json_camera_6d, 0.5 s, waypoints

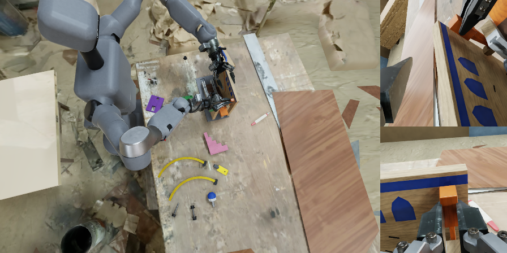R 226 -141 925, 94 -15 31, 24 93 -27, 14. L 209 -226 920, 41 91 7, -63 23 74, 79. Camera 1088, 1 -26 -96
{"right": {"position": [0.226, -0.141, 0.925], "rotation": [0.253, -0.325, -0.911, 0.239, 0.934, -0.267], "gripper": 0.014}, "left": {"position": [0.209, -0.226, 0.920], "rotation": [-0.659, 0.352, -0.665, -0.629, 0.229, 0.743], "gripper": 0.079}}

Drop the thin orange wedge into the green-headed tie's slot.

{"right": {"position": [0.226, -0.136, 0.943], "rotation": [0.261, -0.330, -0.907, 0.232, 0.934, -0.273], "gripper": 0.000}, "left": {"position": [0.209, -0.225, 0.920], "rotation": [-0.658, 0.353, -0.665, -0.629, 0.228, 0.743], "gripper": 0.080}}
